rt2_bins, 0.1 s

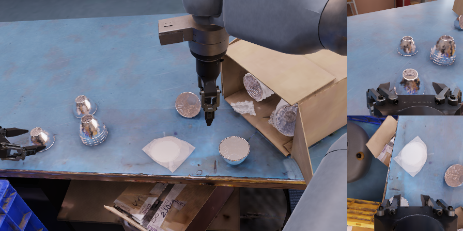R 555 -129 129, -1 7 -100, 98 18 0, 41. L 561 338 28, 66 -48 -57, -59 -81 0, 89. Camera -2 -204 719, 67 18 -72, 13 -98 -13

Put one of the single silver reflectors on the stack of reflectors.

0 128 128 128 128 128 128 156 129 127 127 128 128 127 72
